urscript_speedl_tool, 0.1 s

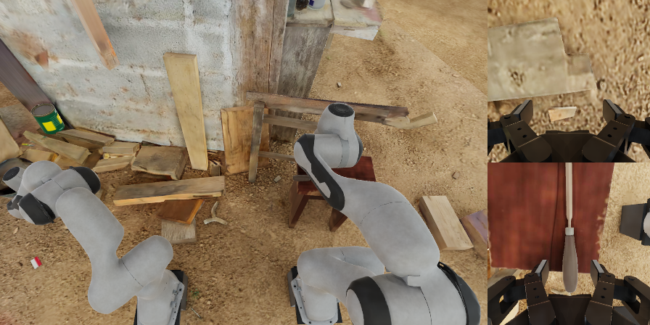R 270 857 515, -2 100 -1, 1 -1 -100, 52. L -897 1250 525, 5 100 -2, -14 -1 -99, 85. Camera 1376, 1 84 54, 100 -1 0

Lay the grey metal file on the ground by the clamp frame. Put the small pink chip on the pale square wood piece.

speedl(in_tool([0.000, 0.000, 0.000, 0.00, 0.00, 0.00]), a=5) # right
rq_move(99) # right
speedl(in_tool([-0.091, 0.012, 0.058, 0.02, 0.02, 0.03]), a=5) # left
rq_move(0) # left
